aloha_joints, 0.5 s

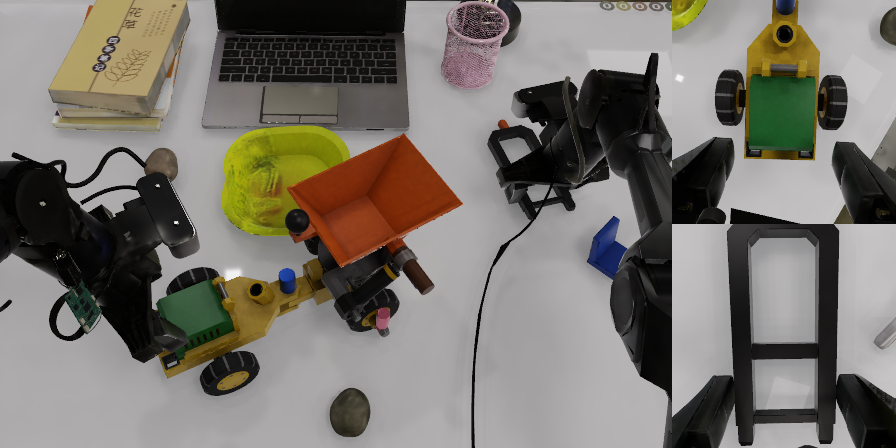R joints -6 140 -124 6 61 -17, 542 -313 20, 24 6 -97, 25 -97 0, 65. L joints -20 100 -76 -14 63 48, 319 132 129, 12 -29 -95, -90 -43 2, 63. Camera 6 -37 726, 56 -1 -83, -1 -100 0
[-0.341, 1.738, -1.319, -0.243, 1.098, 0.842, 0.70, -0.097, 2.438, -2.173, 0.098, 1.060, -0.295, 0.73]

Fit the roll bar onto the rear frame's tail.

[-0.341, 1.738, -1.319, -0.243, 1.098, 0.842, 0.70, -0.097, 2.411, -2.222, 0.093, 1.127, -0.283, 0.27]
